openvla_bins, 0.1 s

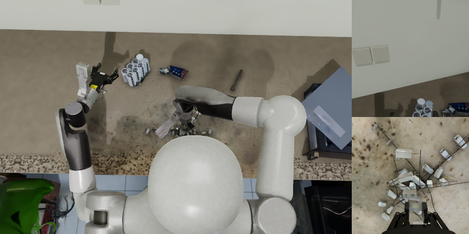R 45 40 1204, 2 39 92, -64 -70 31, 23. L -283 -198 1091, 29 -76 58, 95 29 -10, 69. Camera 1220, 1 -36 -93

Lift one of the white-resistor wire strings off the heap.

130 129 128 128 128 128 0 128 128 128 128 128 128 255
